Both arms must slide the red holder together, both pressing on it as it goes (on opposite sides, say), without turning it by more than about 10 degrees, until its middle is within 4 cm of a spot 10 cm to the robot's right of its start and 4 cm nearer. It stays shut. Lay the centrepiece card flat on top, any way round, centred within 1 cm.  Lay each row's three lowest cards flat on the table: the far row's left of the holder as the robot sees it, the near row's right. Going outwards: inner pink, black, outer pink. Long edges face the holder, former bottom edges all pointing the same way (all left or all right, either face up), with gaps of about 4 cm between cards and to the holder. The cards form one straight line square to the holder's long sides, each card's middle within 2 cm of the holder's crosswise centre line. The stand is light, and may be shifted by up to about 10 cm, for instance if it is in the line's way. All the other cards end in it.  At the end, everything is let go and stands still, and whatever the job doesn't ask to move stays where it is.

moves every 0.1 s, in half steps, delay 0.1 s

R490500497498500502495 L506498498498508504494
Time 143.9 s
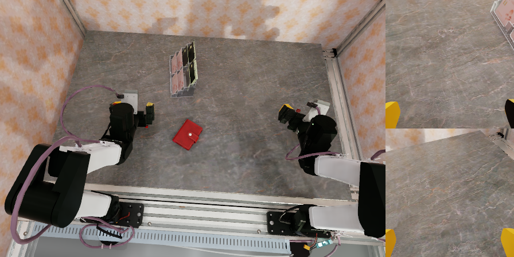C569 R598677340514541590597512480093 L449679345497548588600506500093

R482498493498500504495 L510496495496514506494
R469496486494502508489 L520494491493528512485
R457490480495502510491 L527488488491538517488
R447484475495504514483 L533480488491546521482
R444486471493508516487 L536478490489550521487
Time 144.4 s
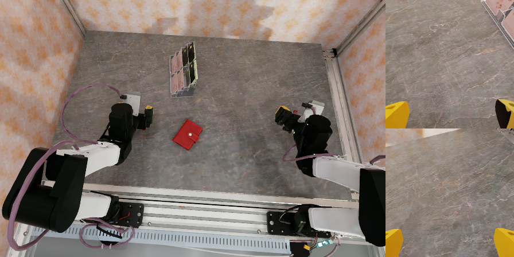C569 R591676338509544589597516482074 L452680342505553585598512487071

R442494465489510517482 L540476492489552521482
R444496463487512517488 L540474494489554521488
R446494465487514519482 L542474492489556521482
R448490469487514519487 L541476488489556523487
R446482473489514519482 L541476486489556521482
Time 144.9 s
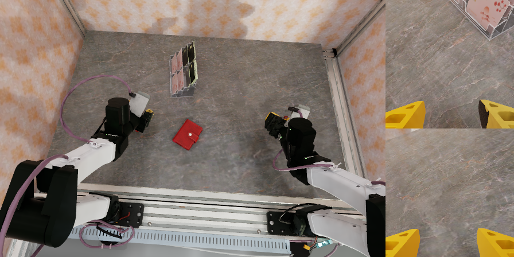C569 R576677331503553585595524482044 L458679340521562575588522458041

R445476477491514519488 L541476484489556521488
R445476477493514518485 L539474484489556521483
R445478477491516519491 L539474482489556521488
R445480475491516519488 L539478478487556521487
R445478477493516518492 L541486476485556519493
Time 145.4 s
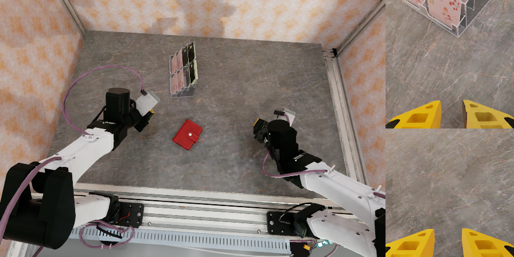C569 R561676325498560580592532479020 L463676338532571563568529432015

R445482475493516518490 L541494472483556519495
R447488475491516519494 L542502470481558519500
R445492475491514519495 L544508466479558519500
R445498477489514517500 L546506465481558519500
R443500475489514515500 L546508465481558519508
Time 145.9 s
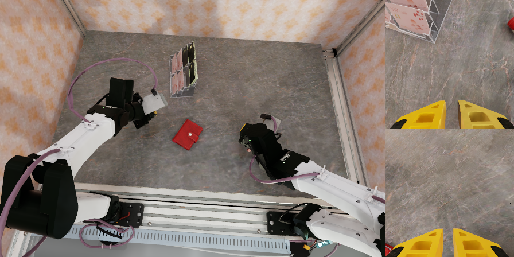C569 R546675320491564576587542475006 L468676336537581546541530414011

R441498477489514515500 L544508464479558519508
R441498477491514517494 L542510464479558519513
R443500477491514517494 L540510462479556519509
R443502477491514515500 L538512460479556519512
R441504477491514515500 L536512460477556519508
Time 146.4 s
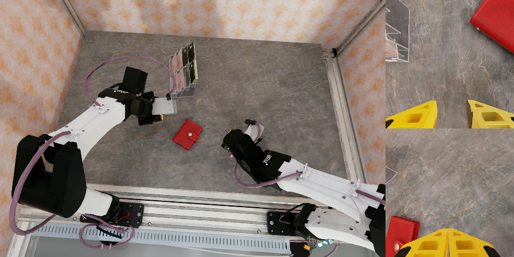C569 R532677314485569571582549470000 L475677333537589527508526404030

R441502477491512515500 L532512460477554519512
R441504477491512515500 L530512460477554521509
R441504477491512515500 L526512457477552523513
R437504477491510515500 L524512457477552525509
R443504479491510515500 L520512455475552527512
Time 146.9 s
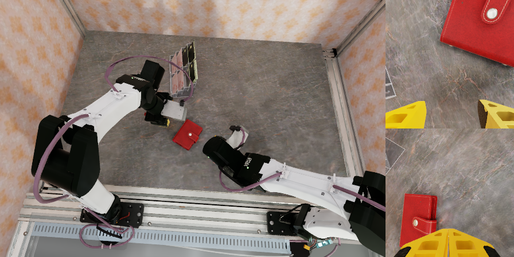C569 R518679309479572567576555465000 L482679330532594509475517405050

R449502481491510513500 L518512455475552527508
R459502484493508510500 L510510457477544523508
R465502486492506508500 L504510458477538521500
R479500491494504504500 L496506462481526517500
R488498495 L492502468483516513500
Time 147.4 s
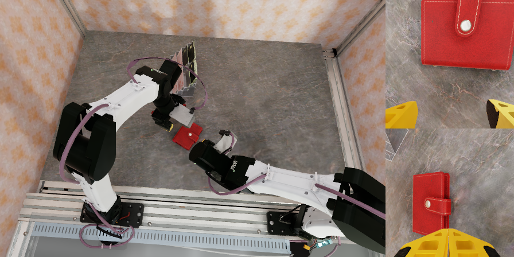C569 R510680306476572564570559460000 L486681328522598497452508413061

R494496496 L490500470484510509500
R496498496 L492498472486508507500
R496498496 L495500476488506507500
R496498496 L495500476488506507500
L495500478488504505500
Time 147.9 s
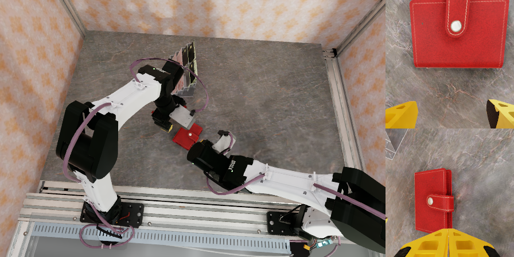C569 R509679306475573564569559459000 L486681327519598494449505414061

L497500480490504505500
L495500486492502502500
L497500490
L500500496
hold
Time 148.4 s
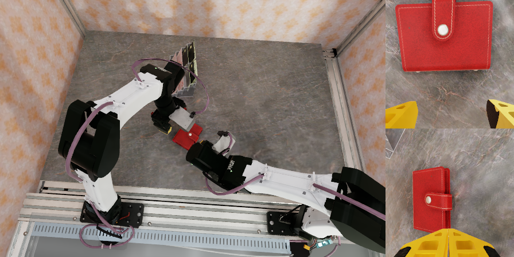C569 R509680305476574563570558459000 L485681324517598489447500415061

hold
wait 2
R501516518 L504518504
R502532532 L504534506
R500528530 L504532506
R498524536 L506538508
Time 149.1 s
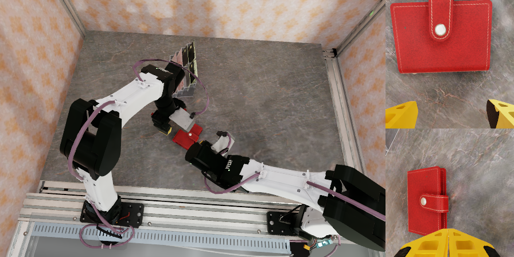C569 R510684307479575563571556457000 L485684324516598488447498415061

R496520536504496506500 L506542506
R494524536504496506500 L504546504
R496524532502496504500 L504546500
R497518524502496504500 L504536500
R495514518502496504500 L506530500
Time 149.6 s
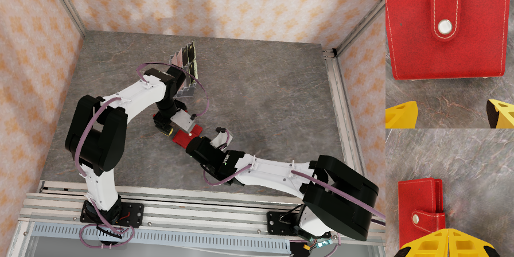C569 R509689312478575563571556457000 L485689325516598488447499415061

R495512516502496506500 L508528498
R495514516502496504500 L508528496
R495516518 L506530494
R495516518 L506530492
R495512516 L504528494
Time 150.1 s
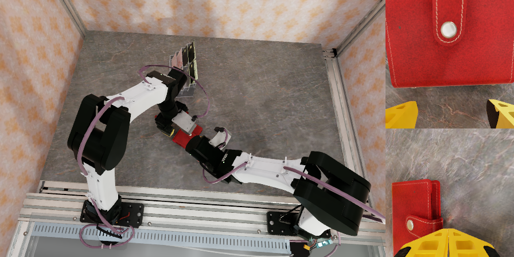C569 R509692313478575563571556458000 L487691325517598489446500416061

R495504514504498506500 L504524494
R495498514504498506500 L502518496
R497496514504498506500 L502516494
R499498512 L500516494
R501498510 L500516494
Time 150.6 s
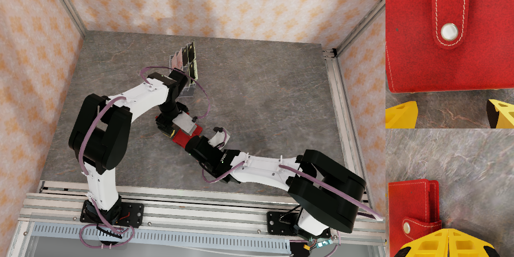C569 R508692313477574563570557458000 L487693325517598489446500416061

R501500510 L502512494
R502502508 L502506500
R504504504 L504502502
R504506498 L502500500
R506508496
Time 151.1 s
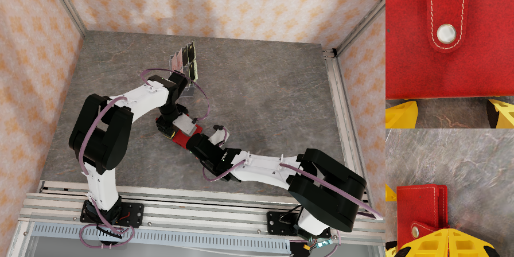C569 R507691315475572564569560460000 L487694325517598490447500415061

R506506496
R504504498
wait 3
R496502502 L504500496
R492500504 L508500494
R490500507 L510500493
